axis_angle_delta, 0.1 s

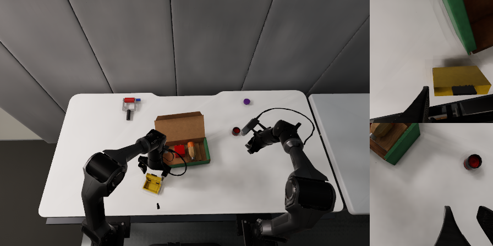R 346 -288 151, 24 25 -94, 72 -69 0, 37. L 229 131 70, -33 12 -93, -36 -93 1, 80. Camera -46 5 1025, 49 -1 -87, 0 -100 1

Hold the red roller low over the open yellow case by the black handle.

right position: 0.0 0.0 0.0
left position: 0.1 0.0 0.3; rotation: 0.14 -0.87 -0.48 1.1; gripper: 7.9
